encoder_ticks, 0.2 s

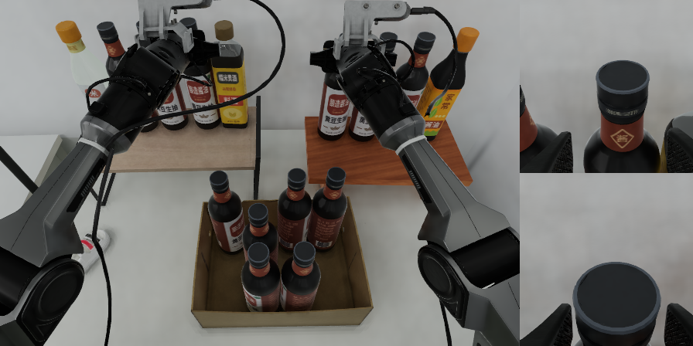R joints 21 118 -127 -36 45 39, 575 -144 338, 92 -6 -40, -6 -100 0, 50. L joints -25 106 -114 38 39 -40, 543 158 384, 94 3 -35, 3 -100 1, 51. Camera -1 -3 708, 61 4 -79, 2 -100 -4
2292,3391,608,1634,2557,2487,50,1759,3255,749,2485,2488,1598,51

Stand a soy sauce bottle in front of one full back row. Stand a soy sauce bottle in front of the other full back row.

2320,3301,704,1599,2557,2535,51,1758,3249,754,2478,2479,1595,51
